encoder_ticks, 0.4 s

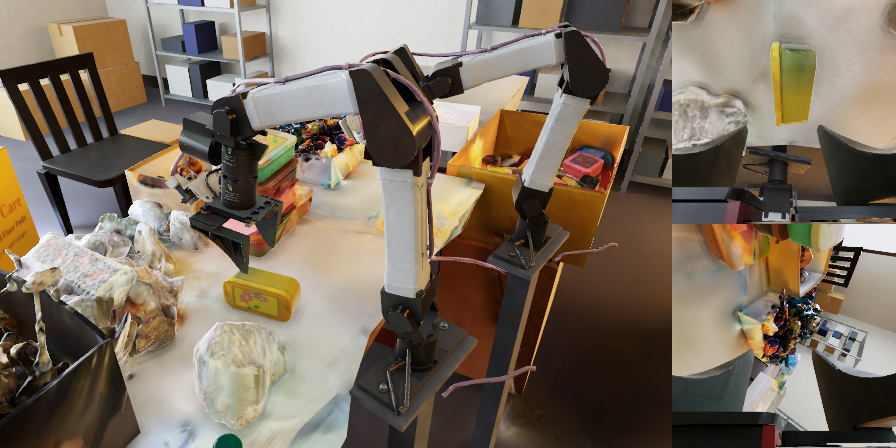R joints 29 80 61 -14 11 -83, 400 -92 226, 81 22 -54, 52 14 84, 71. L joints 14 96 80 -66 -2 -4, 290 306 130, 13 7 -99, 32 -95 -2, 86. Camera -267 728 589, 57 -65 -51, -75 -66 0
2373,2956,2740,1887,2177,1108,71,2206,3141,2961,1298,2026,1999,86

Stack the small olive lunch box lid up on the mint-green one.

2228,2854,2680,1895,2041,1007,71,2176,3116,2960,1291,2017,1965,87
